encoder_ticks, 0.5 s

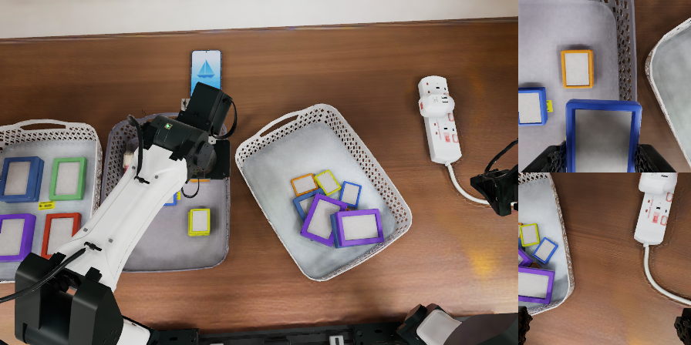R joints -48 77 80 -79 -33 -55, 241 -373 261, 53 23 -82, 24 -96 -11, 88. L joints -26 94 76 -56 -6 -21, 328 118 154, 29 -2 -96, -6 -100 1, 38. Camera 16 28 905, 36 -1 -93, -4 -100 -1
1503,2927,2958,1144,1672,1418,88,1758,3117,2908,1409,1980,1813,38

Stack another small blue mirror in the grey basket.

1503,2927,2958,1144,1672,1418,88,1982,3005,2658,1584,2038,1990,0
